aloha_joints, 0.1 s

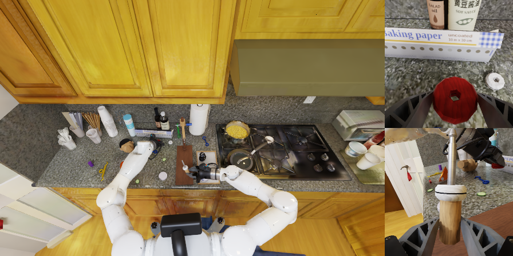R joints 0 -25 -25 -103 83 -7 35, 442 -29 108, 28 92 -26, 92 -33 -21, 23. L joints 16 -53 -21 -66 -94 45 27, 723 196 74, 70 -15 -70, -15 -99 5, 49. Camera -87 -37 1111, 67 -4 -74, -6 -100 -1
[0.283, -0.931, -0.365, -1.154, -1.645, 0.781, 0.476, 0.63, 0.006, -0.431, -0.436, -1.798, 1.456, -0.130, 0.603, 0.30]

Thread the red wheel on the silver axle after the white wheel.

[0.275, -0.850, -0.441, -1.356, -1.822, 0.872, 0.591, 0.09, 0.006, -0.431, -0.436, -1.798, 1.456, -0.130, 0.603, 0.00]
